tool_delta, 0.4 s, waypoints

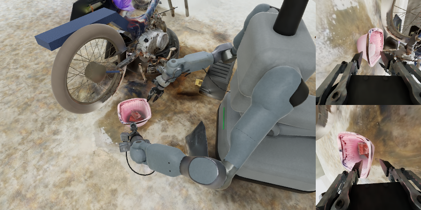R -50 1008 784, -49 84 -24, 75 55 38, 51. L -152 972 560, -24 58 78, -9 -81 57, 52. Camera 1151, 0 80 60, 100 0 0

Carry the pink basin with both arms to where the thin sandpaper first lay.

done
